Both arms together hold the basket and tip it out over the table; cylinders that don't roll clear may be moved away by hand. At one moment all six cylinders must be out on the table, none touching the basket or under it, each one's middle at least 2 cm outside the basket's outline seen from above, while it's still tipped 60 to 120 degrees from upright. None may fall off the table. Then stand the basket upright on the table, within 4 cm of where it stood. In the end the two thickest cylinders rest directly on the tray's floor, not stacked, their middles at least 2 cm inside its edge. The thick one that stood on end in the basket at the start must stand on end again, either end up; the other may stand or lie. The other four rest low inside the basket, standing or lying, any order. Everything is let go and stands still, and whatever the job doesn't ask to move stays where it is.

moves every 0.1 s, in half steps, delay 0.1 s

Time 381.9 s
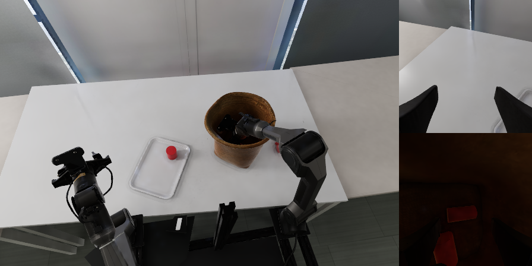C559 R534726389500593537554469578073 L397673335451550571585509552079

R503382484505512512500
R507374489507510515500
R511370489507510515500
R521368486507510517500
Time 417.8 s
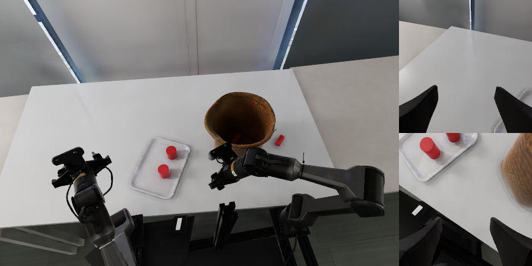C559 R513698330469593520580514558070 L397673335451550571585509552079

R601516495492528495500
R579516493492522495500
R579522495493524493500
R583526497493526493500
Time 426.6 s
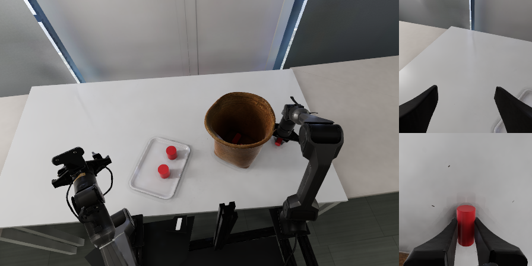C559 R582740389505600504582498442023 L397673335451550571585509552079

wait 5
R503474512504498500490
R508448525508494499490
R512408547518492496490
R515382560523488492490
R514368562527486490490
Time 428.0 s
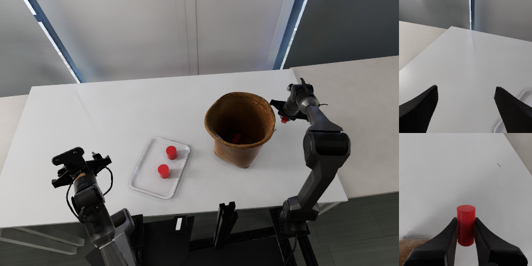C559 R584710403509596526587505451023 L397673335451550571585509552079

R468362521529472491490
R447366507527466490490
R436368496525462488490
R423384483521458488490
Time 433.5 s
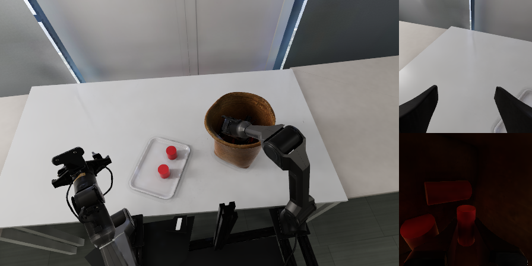C559 R545734390542585530536454581024 L397673335451550571585509552079

R498494498500500500512
R496492496
R491478493501502506500
R487466491503504514500
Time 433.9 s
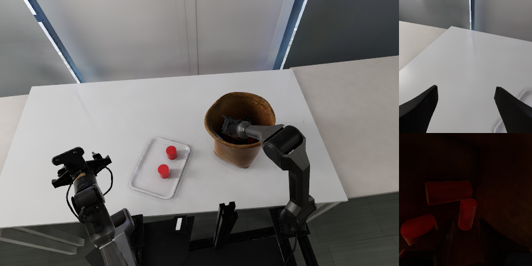C559 R545733390542585530535454582035 L397673335451550571585509552079

R483434488506504525500
R479408486507506533500
R477390488509506539500
R483380490508506541500
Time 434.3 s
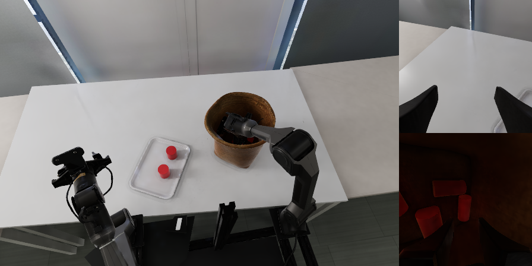C559 R541722388529590533542457580035 L397673335451550571585509552079

R488376495508508541500
R490372497508508543500
R489370491510508545500
R488368483512508545500
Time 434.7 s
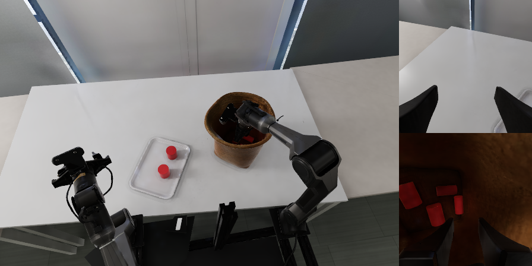C559 R539705387513592536552463577035 L397673335451550571585509552079

R485368470516508546500
R481368464518506546500
R480368458520506548500
R482370454520506548500
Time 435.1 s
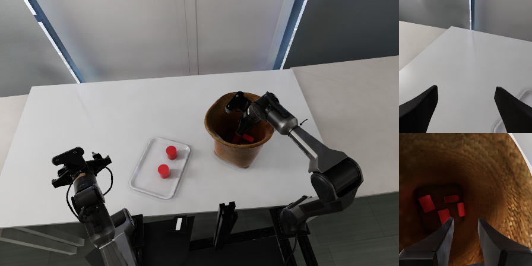C559 R537686383493590544562470572035 L397673335451550571585509552079

R484370454520506548500
R486370455518504548500
R491406471513504533500
R493444483506502519500
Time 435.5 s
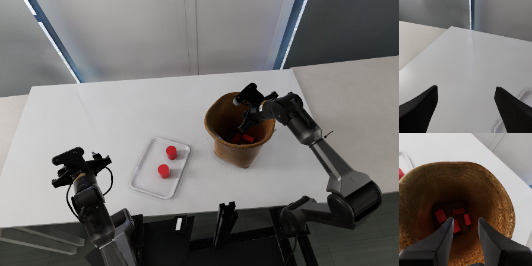C559 R534667377474581553570479568035 L397673335451550571585509552079

R497474494503500508500
R500484496
R500484496
R500484498
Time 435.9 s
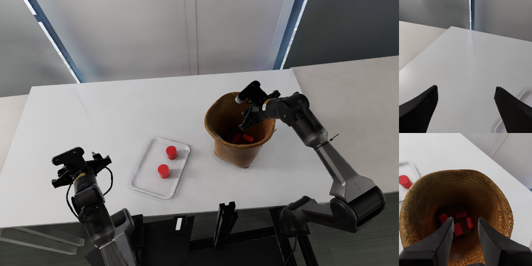C559 R533664376471579554571480567035 L397673335451550571585509552079

R500486498
R500490498
R500494498
hold
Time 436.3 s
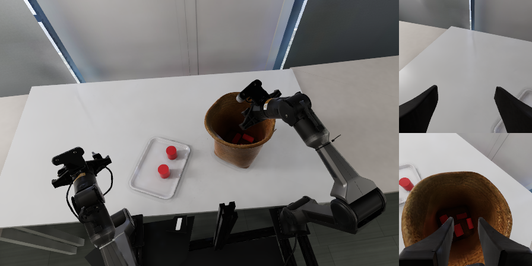C559 R533663375469578555572481567035 L397673335451550571585509552079

hold
hold
hold
hold
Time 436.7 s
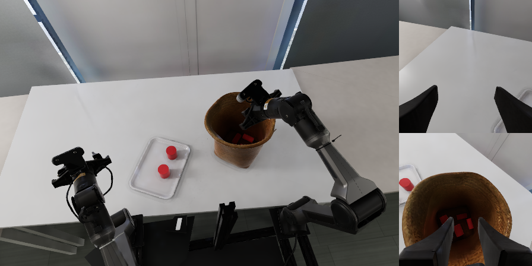C559 R533662375469578555572481567035 L397673335451550571585509552079

hold
hold
hold
hold
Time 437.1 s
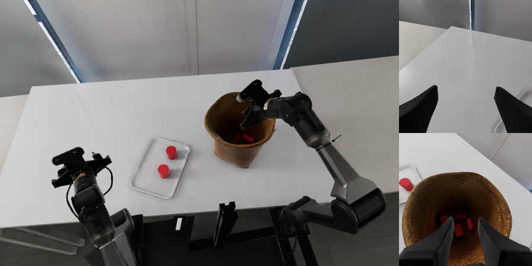C559 R533662375469578555572481567035 L397673335451550571585509552079

hold
hold
hold
hold
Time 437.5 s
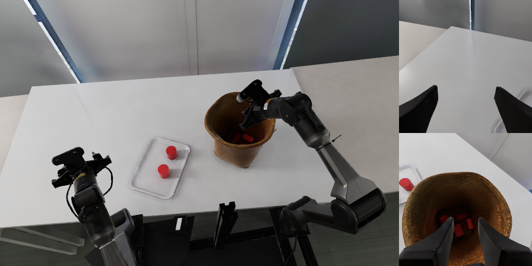C559 R533662375469578555572481567035 L397673335451550571585509552079

done
